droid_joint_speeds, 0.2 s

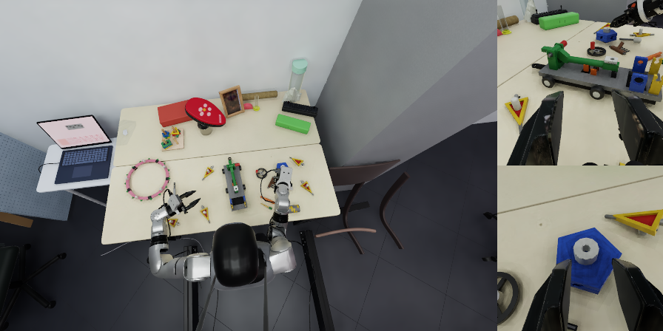R joints -29 -2 -21 -16 1 67 -5, 372 -226 66, 84 -23 -50, -26 -96 0, 32. L joints -11 60 -4 13 -51 -7 -69, 276 187 121, 49 -86 -14, -87 -49 0, 37. Camera 45 -41 994, 38 -2 -93, -9 -100 -2

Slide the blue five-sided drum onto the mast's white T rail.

[-0.04, -0.01, -0.01, 0.25, -0.01, -0.22, 0.00, 0.61, 0.00, 0.00, 0.00, 0.00, 0.00, 0.00, 0.00, 0.54]
